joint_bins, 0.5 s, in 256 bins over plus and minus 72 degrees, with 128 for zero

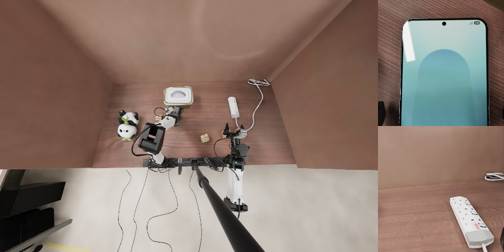R joints -7 0 0 -2 -2 4, 246 -276 189, 99 -11 -4, -11 -99 -9, 96. L joints -21 108 55 -19 -21 -43, 376 184 14, 41 24 -88, 47 -88 -2, 96. Camera 26 45 891, 30 -1 -95, -1 -100 0

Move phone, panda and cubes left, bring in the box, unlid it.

128 128 128 128 128 128 254 128 127 128 128 128 128 137
